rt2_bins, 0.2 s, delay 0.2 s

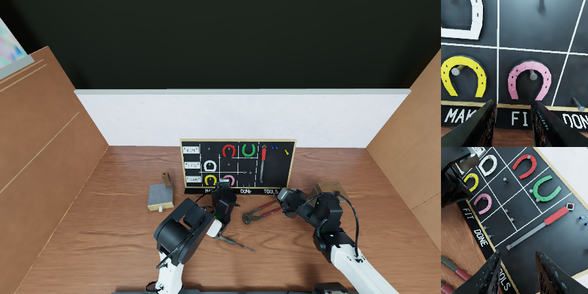R 323 -144 220, 78 57 -26, 59 -52 62, 33. L 421 71 88, 94 -1 -33, 1 -100 6, 30. Camera -44 65 849, 69 3 -72, 2 -100 -2

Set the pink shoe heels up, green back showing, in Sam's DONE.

0 128 128 128 128 128 128 165 129 128 128 128 128 128 175
